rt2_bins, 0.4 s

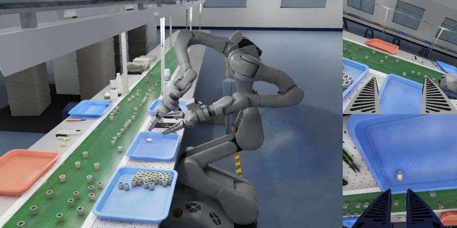R 465 65 98, 56 -10 -82, 17 98 0, 40. L 356 259 201, 94 0 -35, 11 -94 31, 118. Camera 108 1776 819, 13 -93 -34, -99 -14 0

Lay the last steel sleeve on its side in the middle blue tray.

0 128 128 128 128 128 128 165 128 128 128 128 128 128 3
